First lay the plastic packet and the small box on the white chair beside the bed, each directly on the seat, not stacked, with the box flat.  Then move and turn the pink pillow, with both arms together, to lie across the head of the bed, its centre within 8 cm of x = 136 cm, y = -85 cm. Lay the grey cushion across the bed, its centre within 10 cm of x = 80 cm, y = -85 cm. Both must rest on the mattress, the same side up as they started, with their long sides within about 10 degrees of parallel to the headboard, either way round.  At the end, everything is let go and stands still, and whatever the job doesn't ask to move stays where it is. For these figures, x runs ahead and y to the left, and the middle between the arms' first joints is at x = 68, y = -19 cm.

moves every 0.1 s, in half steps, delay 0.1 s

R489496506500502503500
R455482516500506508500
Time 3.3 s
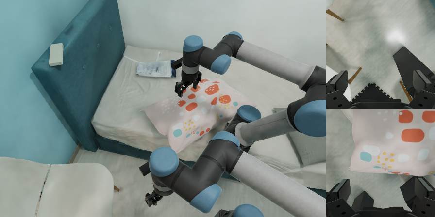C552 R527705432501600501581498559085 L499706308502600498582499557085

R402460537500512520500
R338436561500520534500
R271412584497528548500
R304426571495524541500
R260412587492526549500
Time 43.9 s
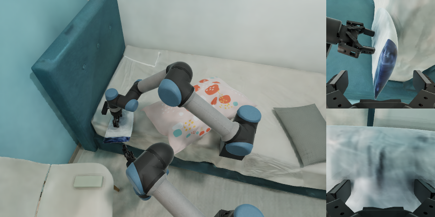C552 R422813460500600501511500599085 L440806408463519591532595493085

R503492489 L490524518503508509500
R503484489 L491522517504506507500
R503480489 L491522514503506506500
R503478492 L491520514503506506500
R503478492 L493518513501506504500
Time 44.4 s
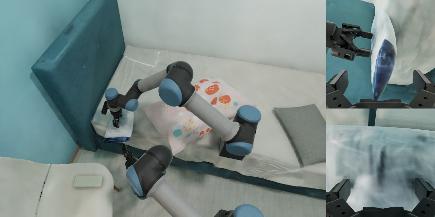C552 R422811460500600500511500599085 L438808411465516592528596493085

R501480493 L493516510501504504500
R501486493 L496514507
R501486493 L496512504
R501488493 L497510503
R500488494 L499508501
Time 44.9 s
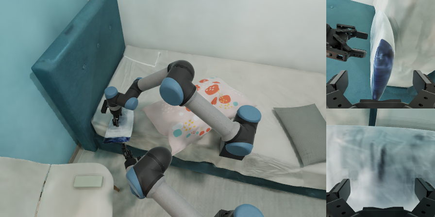C552 R422808460500600500511500599085 L437810412467515593526596494085

R500488494 L499508501500502500500
R500488494 L499506501
R500488494 L499506501
R500490494 L499504501
R500490494
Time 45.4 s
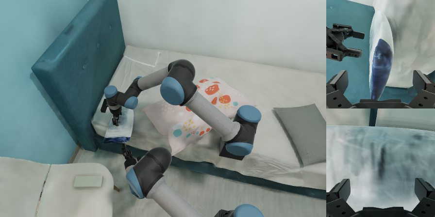C552 R422806460500600500511500599085 L437811413468515593525596494085

R500492494 L500502500
R501492493 L500502500501500501500
R501494493
R501494493 L499500501
R500494494
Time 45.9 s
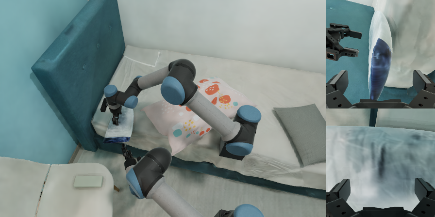C552 R422805460500600500511500599085 L437812413468514594525597494085

R500494494
R500494494 L499500501
R500492494
R500492494 L500502503499502501500
R500494494
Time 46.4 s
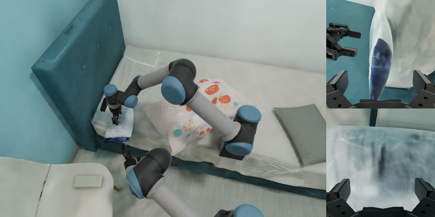C552 R422804460500600500511500599085 L437812413468514594525597494085

R500496494
R500498494
R500500494
R500502494
R500502494
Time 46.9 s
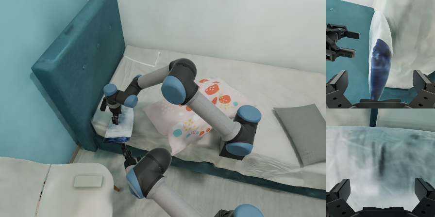C552 R422803460500600500511500599085 L437812413468514594524597493085

R499502496
hold
hold
hold
hold
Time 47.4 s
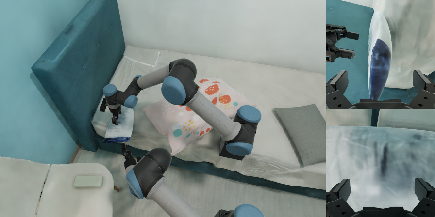C552 R422803459500600500511500599085 L437812413468514594524597493085

hold
R503498500 L489502500
R506494500 L476502501501500501500
R508490500 L466504502
R508486500 L458506505501502501500
R510484499 L455508505
R510482499 L453508507500504503500
R511482500 L456510512
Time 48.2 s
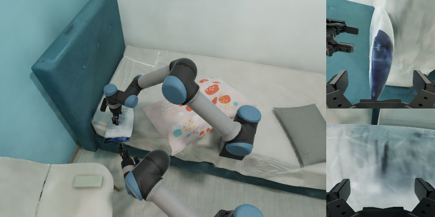C552 R423802458500600500511500599085 L432812414469514594524597494085

R511480500 L459510518
R514480500 L460510522501502501500
R511482500 L467508521
R513482502 L473508527
R511482503 L478508532
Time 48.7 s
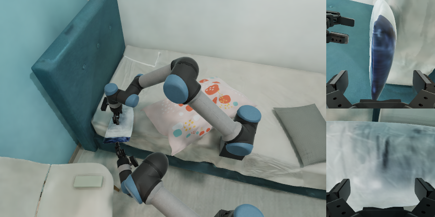C552 R425799458500600500511500599085 L425814416470513594522597494085

R511482503 L481508538
R511482503 L484508544
R511484503 L484508547
R511484503 L485506548
R511484503 L488506542
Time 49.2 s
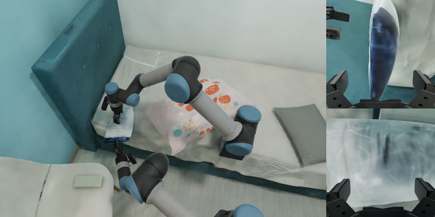C552 R426797457500600500510500599085 L423815421470513595522597494085

R511484503 L491506537
R516476502 L494504528500500500460
R520470500 L496504518500500500460
R520468500 L498502513500500500460
R520472500 L500502508
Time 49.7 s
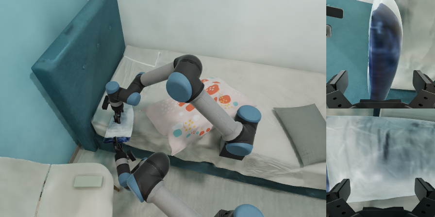C552 R428795457500600500510500599085 L421815426470513595522597494078

R517476500 L500502506500500500460
R516478502 L501502504500500500460
R513480502 L501502504500500500460
R511482503 L500502503500500500460
R511482503 L501502501500500500467
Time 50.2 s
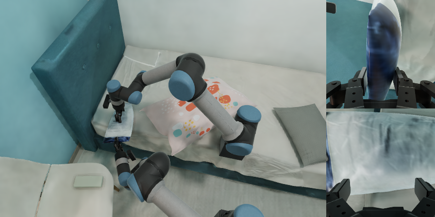C552 R430791456500600500510500599085 L421815427470513595522597494028

R511484503 L500500500500500500472
R511484503 L500500500500500500472
R510476504 L501488496500500500472
R508468503 L503478492
R506460503 L504466487
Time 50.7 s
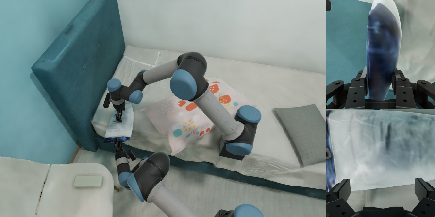C552 R431789456500600500510500599085 L421815427470513595522597494028

R504456504 L504458484
R504454504 L503450483
R503452506 L502446482
R500452506 L502444482
R500450506 L503444480
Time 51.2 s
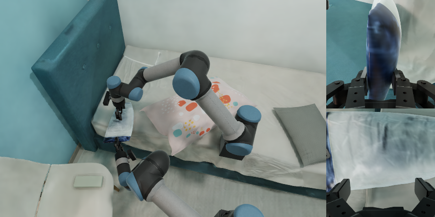C552 R432783456501600500510500599085 L422810425470513594523597494028

R500456506 L502450484
R500464506 L500456486
R500474506 L499466490
R499482507 L499474493
R499488507 L499480496
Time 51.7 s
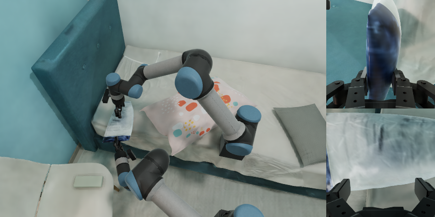C552 R432778456501600500510500599085 L423806423470513594523597494028

R499490507 L497484497
R500492506 L497486497
R499494504 L497488497
L499488499
L499492499
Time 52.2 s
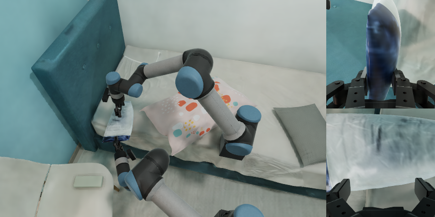C552 R432777457500600500511500599085 L423804423470513594523597494028

L500494500
L500498500
hold
hold
hold
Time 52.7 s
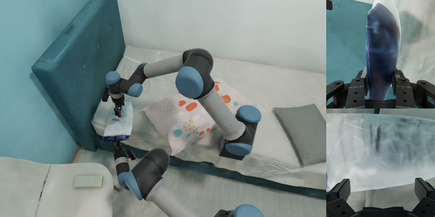C552 R431776457500600500511500599085 L422803423470513595522597494028

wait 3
L497500497500498500490
L490490487499490499490
L482478470496476496490
L474458447494462494490
L470440418493446493490
L471422388492434491490
L477408357492426491490
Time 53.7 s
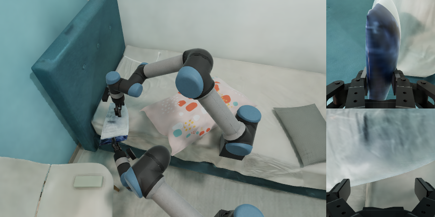C552 R431776457500600500511500599085 L419798415454516587526597496028

L489398329492420491490
L501390309490420493490
L513390299492422494490
L523396304493430496490
L529408326494440497490
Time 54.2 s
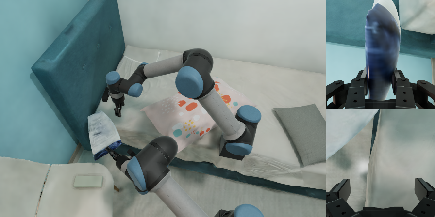C552 R431777457500600500511500599085 L418783389424522561530595502028

L527428365496454499490
L521452410497470500490
L513470448499482501490
L507484473500492500490
L504490487
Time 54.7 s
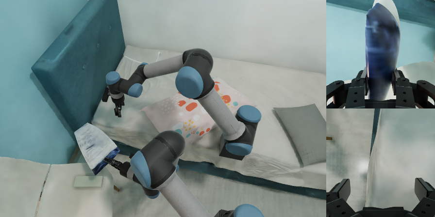C552 R431777457500600500511500599085 L421775373414524546530595506028

L503494494
L501496499
hold
hold
L497504491500496500490
